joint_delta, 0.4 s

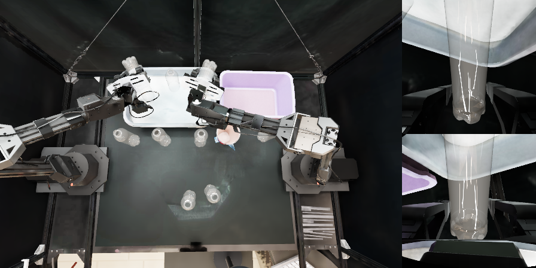R joints -20 31 -16 -60 76 -70, 360 -41 175, 81 -19 -56, 31 94 14, 50. L joints 38 -4 35 71 43 61, 371 238 169, 80 -1 -60, -20 94 -27, 50. Camera -2 0 857, 18 -3 -98, 0 -100 3

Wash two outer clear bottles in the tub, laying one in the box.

R519479395485580402475 L425437429478640594475
